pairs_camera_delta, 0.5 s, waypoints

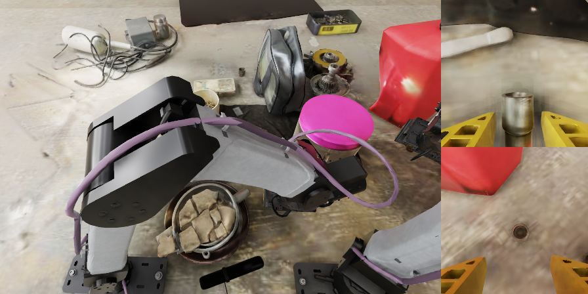R 494 -12 597, 44 1 90, 78 50 -38, 53. L 147 113 577, 5 19 98, 100 4 -6, 38. Camera 548, -2 -60 -80

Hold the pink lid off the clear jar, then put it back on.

R: position x=+1 y=+9 z=+8 rotation rx=-0.3 ry=+0.9 rz=+0.7 grip=+1 | L: position x=+5 y=-9 z=+5 rotation rx=+3.2 ry=+0.1 rz=-0.8 grip=+1
